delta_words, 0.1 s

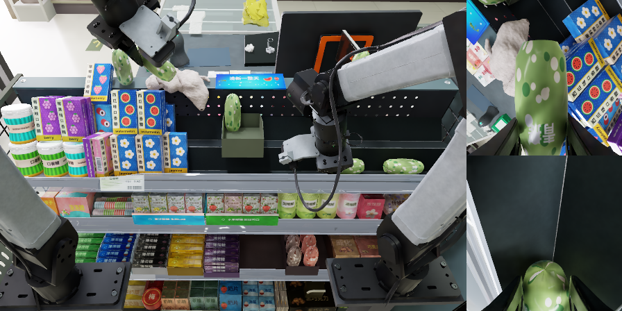R 219 530 481, 28 94 21, -4 -20 98, 33. L -155 293 534, 16 92 35, -62 37 -70, 34. Camera 566, 0 72 69, 100 -1 0

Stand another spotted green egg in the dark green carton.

R left 1 up 34 near 7 cw 2 tipleft 1 close 4 L right 0 tipaway 0 close 5
